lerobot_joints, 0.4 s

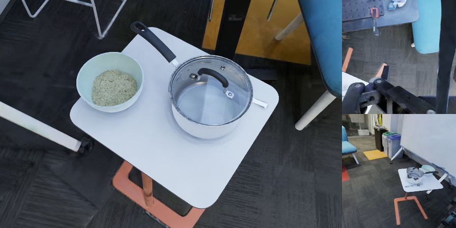R joints 6 -31 15 -137 15 99 24, 310 182 527, -18 8 -98, 16 98 5, 86. Camera 886 -256 571, -46 1 -89, 3 100 0
{"j1.pos": 6.5, "j2.pos": -30.8, "j3.pos": 15.2, "j4.pos": -137.3, "j5.pos": 15.5, "j6.pos": 98.8, "j7.pos": 23.6, "grip.pos": 100}

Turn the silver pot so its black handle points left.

{"j1.pos": 4.4, "j2.pos": -29.8, "j3.pos": 10.0, "j4.pos": -144.5, "j5.pos": 10.7, "j6.pos": 107.6, "j7.pos": 9.3, "grip.pos": 93}
